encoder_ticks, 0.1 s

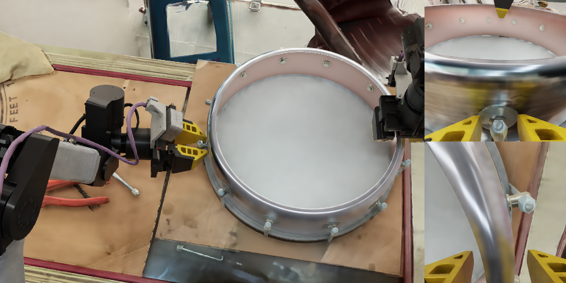R joints 7 126 113 -72 1 3, 444 -258 101, 9 0 -100, 7 -100 1, 44. L joints -9 121 55 36 68 24, 398 87 79, 17 -97 -19, -98 -19 6, 28. Camera -34 -10 888, 48 8 -87, 12 -99 -3
2129,3479,3338,1225,2057,2078,44,1942,3429,2676,2462,2818,2322,28

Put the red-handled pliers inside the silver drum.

2131,3477,3414,1119,2056,2121,44,1967,3360,2656,2337,2762,2301,36
